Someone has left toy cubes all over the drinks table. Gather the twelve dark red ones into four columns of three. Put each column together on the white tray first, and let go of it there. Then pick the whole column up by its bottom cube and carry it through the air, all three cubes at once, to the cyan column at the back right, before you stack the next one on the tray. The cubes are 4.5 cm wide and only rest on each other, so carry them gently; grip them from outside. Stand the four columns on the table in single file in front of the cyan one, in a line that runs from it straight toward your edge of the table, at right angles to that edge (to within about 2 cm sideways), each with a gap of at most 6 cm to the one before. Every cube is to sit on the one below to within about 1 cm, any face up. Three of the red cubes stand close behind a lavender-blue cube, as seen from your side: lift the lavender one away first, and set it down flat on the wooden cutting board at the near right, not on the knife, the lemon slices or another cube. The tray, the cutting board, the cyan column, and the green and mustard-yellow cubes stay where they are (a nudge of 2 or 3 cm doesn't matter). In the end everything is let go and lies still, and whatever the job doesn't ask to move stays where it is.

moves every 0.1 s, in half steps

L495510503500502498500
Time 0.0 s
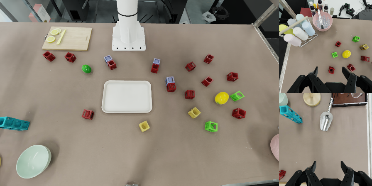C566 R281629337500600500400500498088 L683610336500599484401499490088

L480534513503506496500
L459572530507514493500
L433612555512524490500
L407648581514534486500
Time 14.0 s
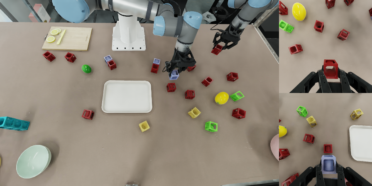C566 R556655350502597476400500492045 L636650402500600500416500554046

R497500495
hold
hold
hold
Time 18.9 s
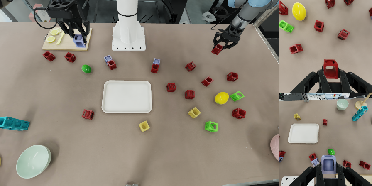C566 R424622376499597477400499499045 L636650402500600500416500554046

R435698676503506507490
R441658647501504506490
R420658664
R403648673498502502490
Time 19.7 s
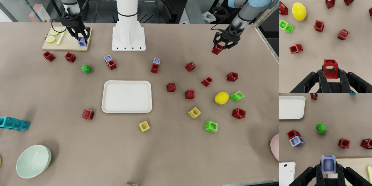C566 R404657415497597477400497502045 L636650402500600500416500554046

R400558610499498494490
R416542586499498494490
R443528556
R465516533
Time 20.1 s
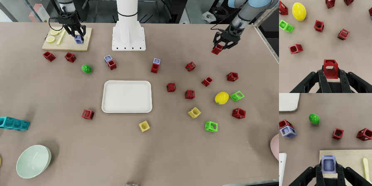C566 R394662426499597477400499501045 L636650402500600500416500554046

R481510517
R489506508
R493504505
R495504503
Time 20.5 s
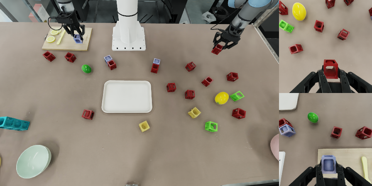C566 R392663427500597477400500501045 L636650402500600500416500554046

R498504502
hold
hold
hold
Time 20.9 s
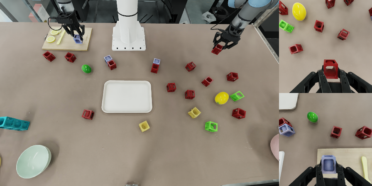C566 R392664427500597476400500501045 L636650402500600500416500554046

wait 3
L493502493
L471510477500496500490
L438520454500494500490
L398530426500488500490
L356534399500484500490
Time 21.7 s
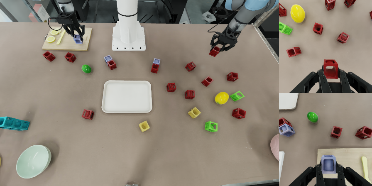C566 R392664427500597476400500501045 L630652397500600500415500552046

L314528379500480500490
L280516363500476500490
L322506392500480500490
L304490389500478500490
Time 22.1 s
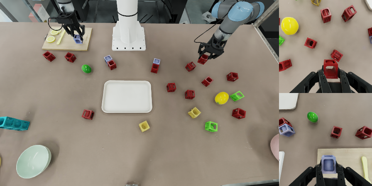C566 R392664427500597476400500501045 L607655383500600500410500544046

L292470392500478500490
L272450389500476500490
L317454414500480502490
L316438419500480502490
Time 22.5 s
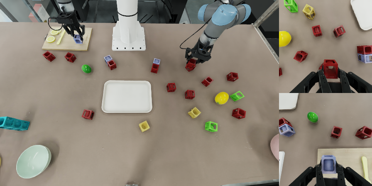C566 R392663427500597477400500501045 L583651370500600500407500536046

L324428431500480502490
L329420438500482500490
L346422446500482500490
L383434460500486500490
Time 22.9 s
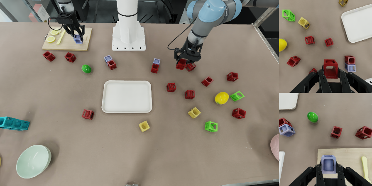C566 R392663427500597477400500501045 L563643363500600500404500529046

L423454474500490500490
L454470485
L477484492
L488490496
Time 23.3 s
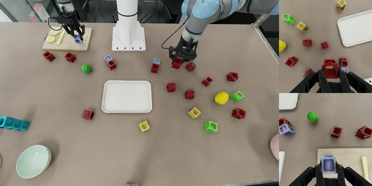C566 R392663427500597477400500501045 L556639360500600500403500526046

L494494497
L496496499
hold
hold
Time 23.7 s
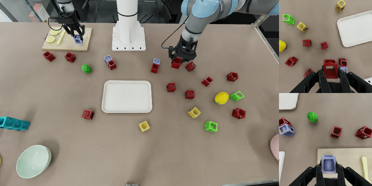C566 R392663427500597477400500501045 L555638360500600500403500526046

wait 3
L495506495
L477520480500498500490
L450540456500494500490
L415564431500490500490
L377582406500486500490
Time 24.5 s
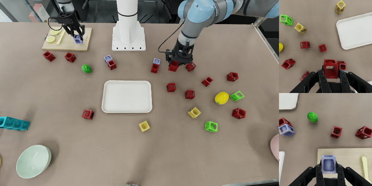C566 R392663427500597477400500501045 L550642356500600500403500523046

L341596387500482500490
L309600374500478500490
L343578401500482500490
L325572399500482500490
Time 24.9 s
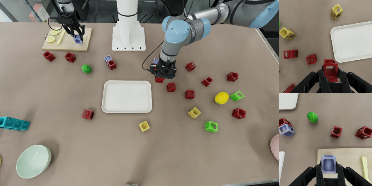C566 R392663427500597477400500501045 L530653342500600500401500516046

L309564398500480500490
L285558395502478500490
L269548396502476500490
L268532404500476498490
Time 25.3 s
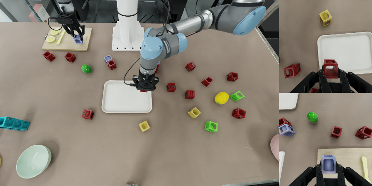C566 R392663427500597477400500501045 L506660329500600500400500507046

L280518418500478498490
L304506434500480498490
L338498451500484500490
L381496468500488500490
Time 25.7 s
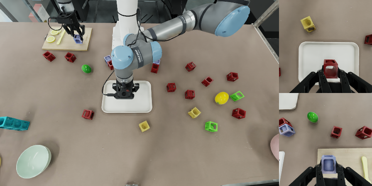C566 R392663427500597477400500501045 L482661320500600500400500498046

L424496480500492500490
L457498491
L476500496
L488502500
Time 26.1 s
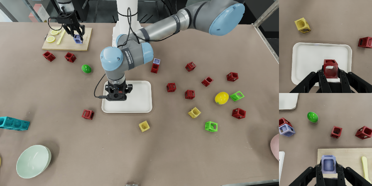C566 R392663427500597477400500501045 L475661318500600500400500495046

L494502501
L496502501
hold
hold
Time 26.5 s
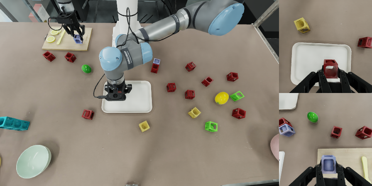C566 R392663427500597477400500501045 L474661318500600500400500495046

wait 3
R500504500 L502510500
R500506500 L502520500
R500510500 L502530500
R502512500 L502536500
R502514500 L502540500
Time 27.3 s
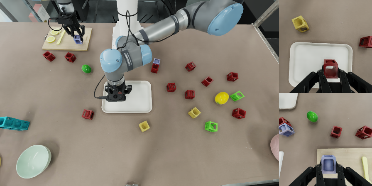C566 R392665427500597476400500501045 L474664318500600500400500495046

R502516500 L500540500
R502516500 L500540500
R502516500 L500540500
R502518500 L500536500
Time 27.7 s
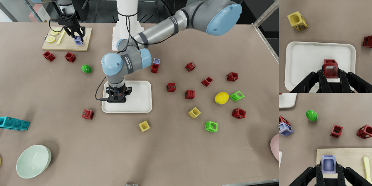C566 R392666427500597476400500501045 L474669319500600500400500495046

R502520500 L500534500
R502520500 L500526498
R502518500 L500522498
R502514500 L500516498
